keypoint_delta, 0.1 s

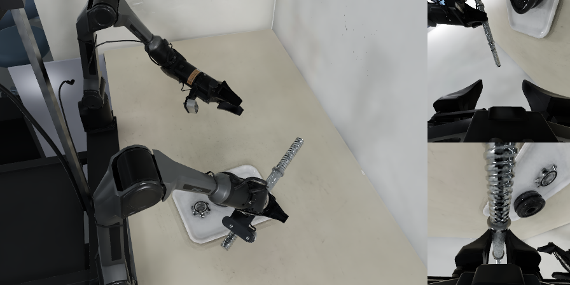R 110 874 628, 17 81 56, -81 -22 55, 25. L 63 796 889, 81 24 -53, 10 84 53, 85. Camera 994, 0 73 69, 100 0 0

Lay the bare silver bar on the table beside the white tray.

R505499466501499494543513469 L500500500500496498500504502
